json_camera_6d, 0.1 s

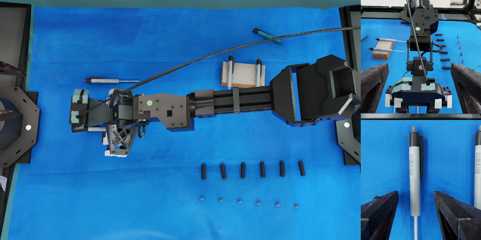R -177 21 770, -51 20 84, 1 -97 23, 37. L -269 -45 503, 100 4 6, -2 96 -27, 63. Camera 769, 1 -24 -97
{"right": {"position": [-0.177, 0.021, 0.770], "rotation": [-0.861, -0.130, -0.491, 0.012, -0.972, 0.235], "gripper": 0.037}, "left": {"position": [-0.269, -0.045, 0.503], "rotation": [0.067, -0.270, -0.960, -0.018, 0.962, -0.272], "gripper": 0.063}}

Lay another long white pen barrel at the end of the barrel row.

{"right": {"position": [-0.177, 0.019, 0.767], "rotation": [-0.858, -0.131, -0.497, 0.011, -0.972, 0.236], "gripper": 0.038}, "left": {"position": [-0.269, -0.045, 0.503], "rotation": [0.068, -0.270, -0.961, -0.018, 0.962, -0.272], "gripper": 0.063}}
